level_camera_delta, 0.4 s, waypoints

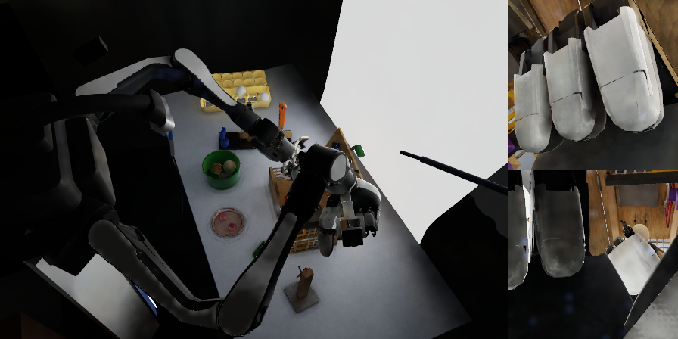R 189 740 351, -34 81 -47, -69 -56 -46, 89, tips 28 131 69, 32 14 79, 22 72 5, 35 72 -11, 51 70 -24. L 142 947 660, -26 96 -4, 83 21 -52, 37, tips 36 -102 73, 37 -39 75, 19 -71 12, 34 -70 -2, 41 -78 -26. Camera 1023, 0 80 60, 100 0 0

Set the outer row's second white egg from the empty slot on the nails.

R500500500500500500505t500500500i500501500r500500500 L500502500500500500483t500500500
